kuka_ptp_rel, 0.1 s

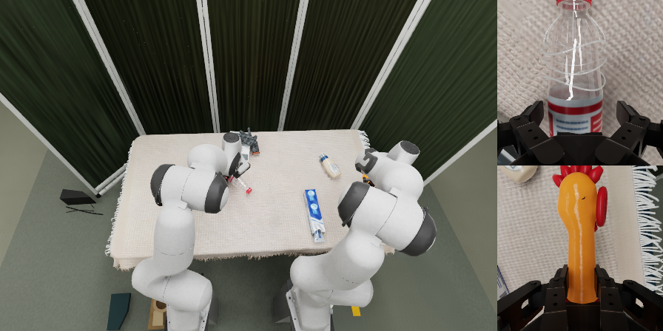R joints -18 5 -20 -132 3 136 -75, 409 -566 168, 0 1 -100, -18 -98 -1, 27. L joints -20 29 2 -119 -1 147 74, 560 72 41, 0 1 -100, -70 72 1, 85. Camera -148 38 1245, 54 -4 -84, -3 -100 3

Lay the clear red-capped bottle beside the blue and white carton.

R: GRIP(0.0)
L: PTP_REL {A1 0.22, A2 -0.03, A3 -0.19, A4 -0.12, A5 -0.16, A6 0.22, A7 0.30}
L: GRIP(45.0)
